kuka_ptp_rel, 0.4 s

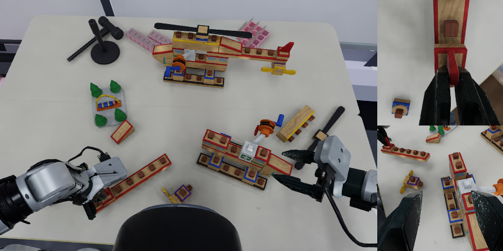R joints 28 -78 -57 -27 68 46 62, 202 -185 216, 39 78 -49, 86 -50 -11, 49. L joints -77 96 -71 -42 -79 73 -17, 163 201 76, 0 -11 -99, -83 -55 6, 6. Camera 63 -5 700, 42 1 -91, 1 -100 0

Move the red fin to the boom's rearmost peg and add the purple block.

R: PTP_REL {A1 -5.42, A2 5.14, A3 10.60, A4 0.40, A5 9.98, A6 -5.10, A7 -5.39}
R: GRIP(49.4)
L: PTP_REL {A1 1.60, A2 7.64, A3 0.72, A4 3.02, A5 -0.59, A6 -17.10, A7 -11.75}
L: GRIP(0.0)
